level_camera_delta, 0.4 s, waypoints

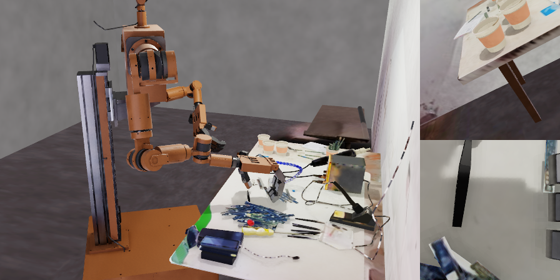R 201 831 1658, -24 97 6, -67 -21 71, 64, tips -132 -48 136, -165 -118 126, -143 -147 121, -119 -175 117. L 38 797 2331, 85 25 47, 48 2 -88, 121, tips -131 38 143, -217 178 106, -191 208 105, -162 233 93. Base. Camera 858, 0 34 94, 100 0 0

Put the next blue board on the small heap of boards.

R515501447502458500499t500500500i500500499m500500501r500500500 L500500500500500500500t500500500m500500500r500500500 B500500499
